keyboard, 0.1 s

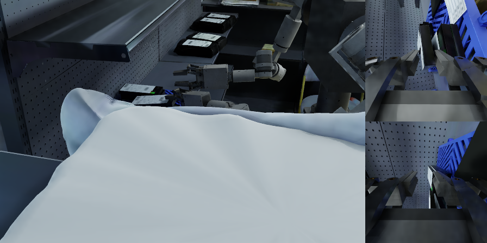R -21 589 1464, -98 11 17, 11 99 -1, 33. L -44 611 1280, -62 28 74, 20 96 -20, 32. Base. Camera 712, 0 47 88, 100 0 0

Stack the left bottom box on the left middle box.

R> z3 L> a1 r1 w2 k3 l2 z9
